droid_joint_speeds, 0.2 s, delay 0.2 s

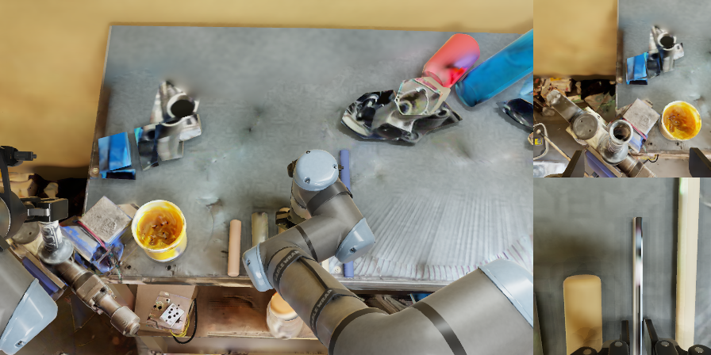R joints -61 -107 -121 -42 90 29, 493 -127 15, 0 0 -100, 0 -100 0, 17. L joints -44 -54 -110 -85 70 41, 377 317 421, 48 2 -88, 2 -100 -1, 88. Camera -7 -52 1349, 43 1 -90, 2 -100 0

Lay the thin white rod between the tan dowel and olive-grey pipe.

[-0.02, 0.37, 0.30, -0.69, 0.00, -0.02, 0.35, 0.00, 0.00, 0.00, 0.00, 0.00, 0.00, 0.00]
